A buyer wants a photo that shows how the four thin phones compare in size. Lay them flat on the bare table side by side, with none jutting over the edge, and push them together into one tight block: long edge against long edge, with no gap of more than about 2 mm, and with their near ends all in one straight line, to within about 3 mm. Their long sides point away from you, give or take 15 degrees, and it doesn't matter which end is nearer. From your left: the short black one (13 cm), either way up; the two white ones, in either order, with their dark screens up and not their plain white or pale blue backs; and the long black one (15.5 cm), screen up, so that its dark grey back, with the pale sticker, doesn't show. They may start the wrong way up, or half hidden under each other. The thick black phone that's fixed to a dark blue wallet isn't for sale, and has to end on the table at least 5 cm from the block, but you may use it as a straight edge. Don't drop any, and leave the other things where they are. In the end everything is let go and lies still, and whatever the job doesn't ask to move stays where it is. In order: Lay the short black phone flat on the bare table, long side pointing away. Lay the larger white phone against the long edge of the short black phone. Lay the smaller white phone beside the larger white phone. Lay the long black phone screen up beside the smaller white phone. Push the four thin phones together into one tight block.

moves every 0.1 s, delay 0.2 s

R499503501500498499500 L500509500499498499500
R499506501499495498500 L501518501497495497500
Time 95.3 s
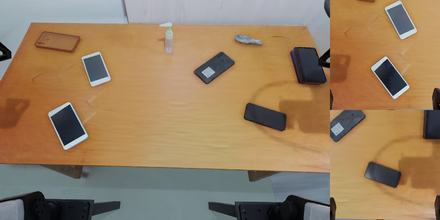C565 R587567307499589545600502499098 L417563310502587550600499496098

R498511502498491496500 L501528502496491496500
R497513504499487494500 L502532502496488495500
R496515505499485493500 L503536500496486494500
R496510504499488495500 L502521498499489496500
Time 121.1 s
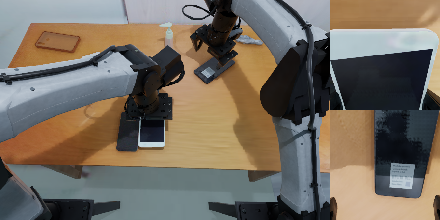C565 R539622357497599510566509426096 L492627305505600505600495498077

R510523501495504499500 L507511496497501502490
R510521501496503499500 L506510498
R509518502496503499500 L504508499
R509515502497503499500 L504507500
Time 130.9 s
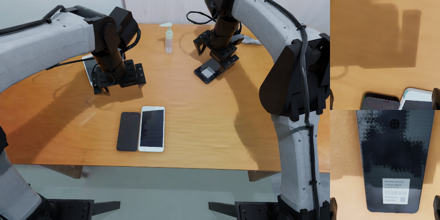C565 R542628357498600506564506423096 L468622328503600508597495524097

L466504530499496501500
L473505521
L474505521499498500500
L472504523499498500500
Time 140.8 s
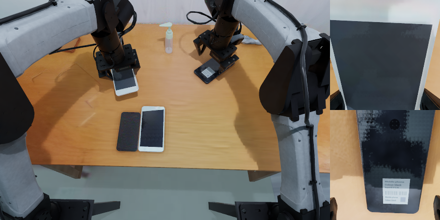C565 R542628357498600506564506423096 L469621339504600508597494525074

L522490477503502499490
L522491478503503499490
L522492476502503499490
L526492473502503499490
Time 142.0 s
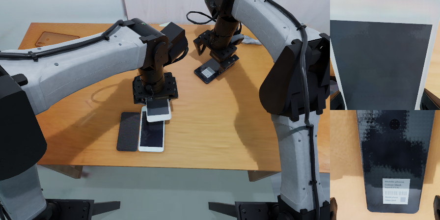C565 R542628357498600506564506423096 L497624317506600506599494510074

L521498478501503499490
L520502480500503499490
L519505482500502500490
L519507483499502500490
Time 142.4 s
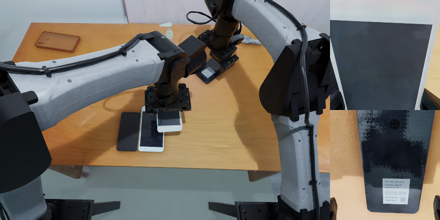C565 R542628357498600506564506423096 L505624308507600505600493504074

L519508484
L515509489499502500490
L511508493500502500490
L509508495500502501490
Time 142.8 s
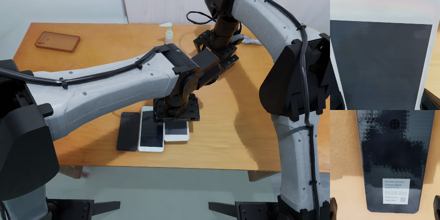C565 R542628357498600506564506423096 L510627302505600503600495501074

L507508495
L506507496500501501490
L504505497
L504505498500501501490
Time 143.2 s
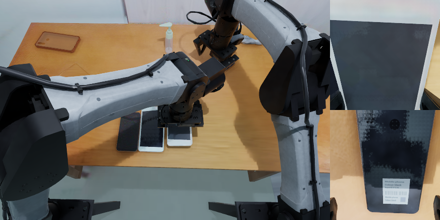C565 R542628357498600506564506423096 L512629300504600502600496499074

L503506498
L503507497499501501490
L502505498
L502503499
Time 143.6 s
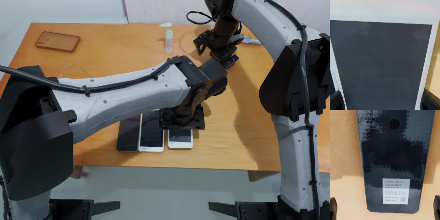C565 R542628357498600506564506423096 L513631299503600501600497498074

L502501500
L502499500
L502499500
L502500500
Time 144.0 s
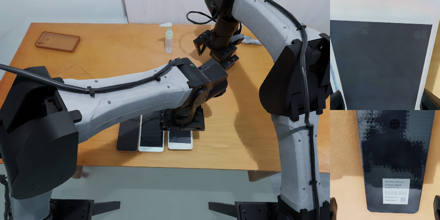C565 R542628358498600506564506423096 L513632299502600501600498498074

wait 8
R501503500499501499500 L502500500501500500490
R502506499 L503500500502500499490
R503508499498501498500 L504500499
R504511497497500498500
R503514497496500498500 L498501500
R504513497496500498500 L497501501
R504512497497500498500 L497503500500499502490
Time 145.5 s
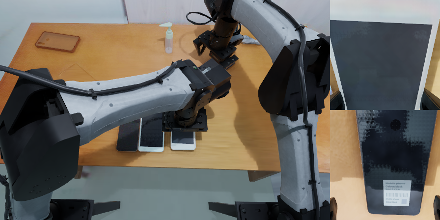C565 R542629358498600505563505423096 L515632298504600502600496497074

R503511498498500498500 L496506500
R504510496497500498500 L496508500
R504513495496500498500 L495509500500500503490
R504515495496500497500 L494510499499500504490
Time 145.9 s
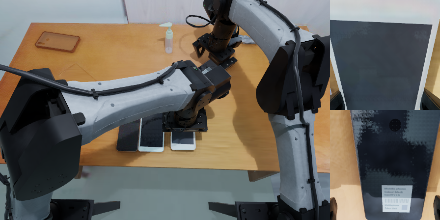C565 R542631358499600504563504423096 L515633298504600502600496498074

R504515495496500497500 L494511498499500504490
R504514495496500498500 L494511499499500504490
R504514495496500498500 L494509499499500504490
R504514495496500497500 L494509499499500504490
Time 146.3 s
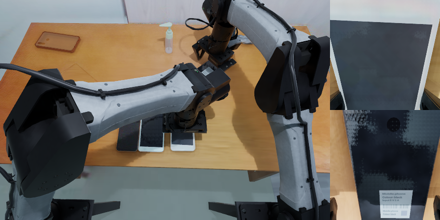C565 R542634357499600502563502423096 L515635298502600500600498498074

R504515495496500497500 L494508499499500503490
R504514495496500498500 L493511498499500504490
R504512495497500498500 L493513498499500504490
R500500500500500500500 L500500500500500500490
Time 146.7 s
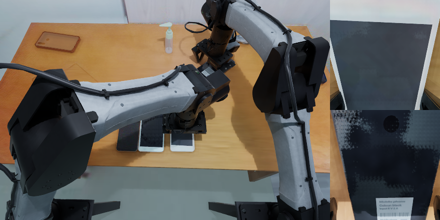C565 R542637356500600499563499423096 L514636298501600500600499498074

R500500500
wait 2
L500501498
L500501495499501501490
L499501495
L499501496
L498501498
L497501499
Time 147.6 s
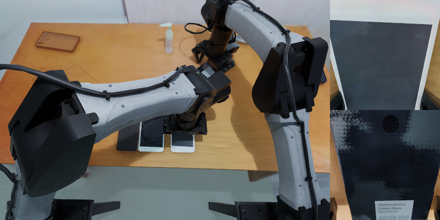C565 R542637356500600499563499423096 L515636297501600500600499497074

L497501499
L497501499
L497501499
L497501499
L498501499
hold
R501503499
R502505497498500499500
R503508495497500498500
R505510493496500498500
R504510494496500498500
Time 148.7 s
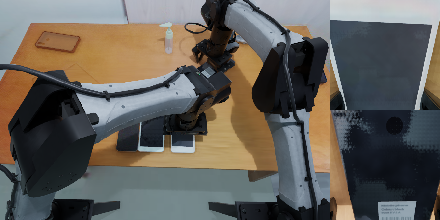C565 R542637357500600500563500423096 L515636297501600500600499497074

R500500500500500500500
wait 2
R501501498
R501501498499500500464 L499500500500500500514
R501501498499500500464 L500500500500500500508
R500486501503500501483 L500500501505500503508
R499471503506500502487 L499499503510500505500
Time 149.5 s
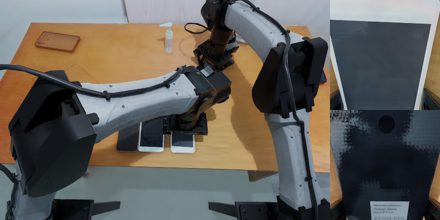C565 R542637357500600500563500423076 L515636297501600500600499497080

R499457506509500502487 L499499504514500508500
R498456506509500503487 L498499504512499507500
R498452507510500503490 L497499506513498507500
R498450507511500503490 L497499508514498507500
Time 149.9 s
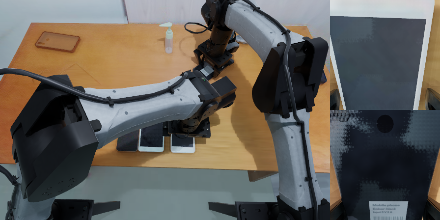C565 R542636357499600501563501423074 L516636296496600508600504496084

R498450507511500503490 L498499507515498507500
R498449507511500503490 L499499506516498507500
R498455506510500503490 L499500507517497508506
R499462505509500502490 L499501508519496508506
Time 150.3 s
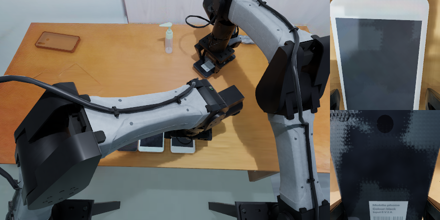C565 R542630358498600505563505423074 L516635297490598519599510497084

R499466504508500502490 L487500506516495511500
R499469502507500502490 L475499505511493514500
R500470502506500502490 L470499505508493515500
R500471502506500502490 L472499505507494513500
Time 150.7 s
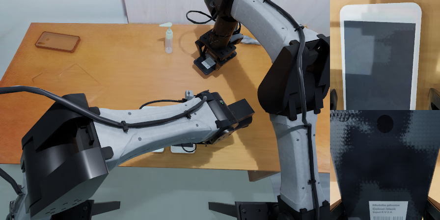C565 R541628359498600507563507423074 L514634296481593532598519501090

R499471502506500502490 L478500505506495510500
R500471502506500502490 L482501505505496508500
R500472502506500502490 L487502505504498506500
R500471502506500502490 L490503504503499505500
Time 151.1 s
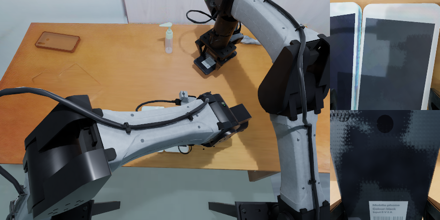C565 R541628359498600507563507423074 L508633297471590534596528507090

R499472502506500502490 L502492501501500496500
R500472502506500502490 L513482499499501488500
R500472502506500502490 L516480492495501485500
R499472502506500502490 L517477485491501484500
